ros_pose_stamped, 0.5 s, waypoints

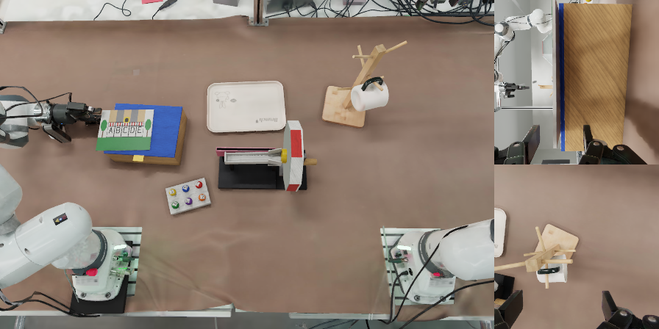R 573 -434 470, 1 5 -100, 19 -98 -4, 86. L 483 575 84, -1 -100 0, -2 0 -100, 50. Camera -43 27 1046, 32 1 -95, 0 -100 -1
right_pose: {position: {x: 0.5728, y: -0.4343, z: 0.4702}, orientation: {x: -0.995, y: -0.097, z: -0.006, w: 0.023}}
right_gripper: {position: 0.0856}
left_pose: {position: {x: 0.4833, y: 0.5754, z: 0.0840}, orientation: {x: 0.002, y: -0.706, z: 0.709, w: 0.009}}
left_gripper: {position: 0.0498}

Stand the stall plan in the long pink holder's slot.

right_pose: {position: {x: 0.5728, y: -0.4343, z: 0.4703}, orientation: {x: -0.995, y: -0.097, z: -0.006, w: 0.023}}
left_pose: {position: {x: 0.4814, y: 0.5646, z: 0.0901}, orientation: {x: 0.004, y: -0.708, z: 0.706, w: -0.001}}
left_gripper: {position: 0.0497}
